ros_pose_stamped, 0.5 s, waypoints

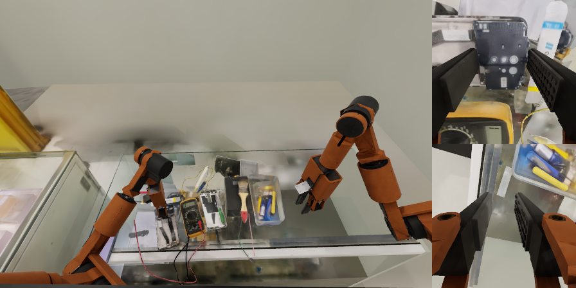R 375 -269 241, -1 -1 -100, 97 25 -1, 24. L 440 204 74, 1 0 -100, 96 30 1, 50. Base. Camera 59 1 831, 70 0 -71, 1 -100 0
right_pose: {position: {x: 0.3748, y: -0.2692, z: 0.2410}, orientation: {x: -0.612, y: -0.791, z: 0.004, w: 0.001}}
right_gripper: {position: 0.0240}
left_pose: {position: {x: 0.4400, y: 0.2039, z: 0.0745}, orientation: {x: 0.594, y: 0.805, z: 0.001, w: 0.004}}
left_gripper: {position: 0.0497}
base: {forward: 0.0000, left: 0.0000, turn_left: 0.000}

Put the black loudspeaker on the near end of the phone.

right_pose: {position: {x: 0.3749, y: -0.2691, z: 0.2410}, orientation: {x: -0.612, y: -0.791, z: 0.004, w: 0.001}}
right_gripper: {position: 0.0261}
left_pose: {position: {x: 0.4401, y: 0.2039, z: 0.0745}, orientation: {x: 0.594, y: 0.805, z: 0.001, w: 0.004}}
left_gripper: {position: 0.0634}
